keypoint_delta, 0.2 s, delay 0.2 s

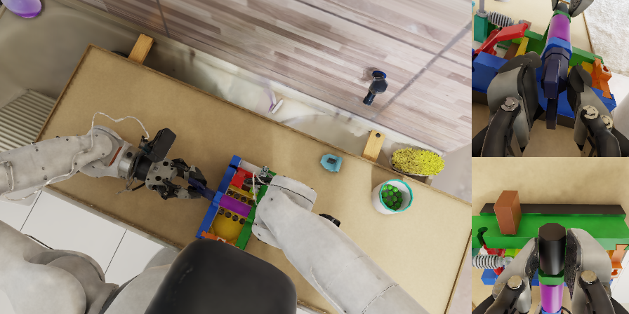R 72 926 56, 0 100 0, -40 0 -92, 22. L -81 932 127, 94 -1 -35, -33 -35 -88, 21. Camera 1060, 0 98 21, 100 0 0

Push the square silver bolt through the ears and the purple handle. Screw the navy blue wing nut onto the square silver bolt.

R499499500495500494500500504 L501501500507511520493491484
